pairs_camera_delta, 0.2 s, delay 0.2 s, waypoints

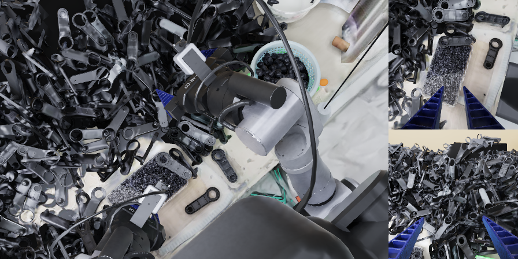R -37 -116 953, -63 -36 69, 64 -74 20, 103. L -101 170 1004, 17 -30 94, 85 53 2, 35. Camera 1121, 0 -27 -96

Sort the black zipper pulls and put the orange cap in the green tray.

L: position x=+54 y=+3 z=+22 rotation rx=-8.4 ry=+1.7 rz=+12.0 grip=+1
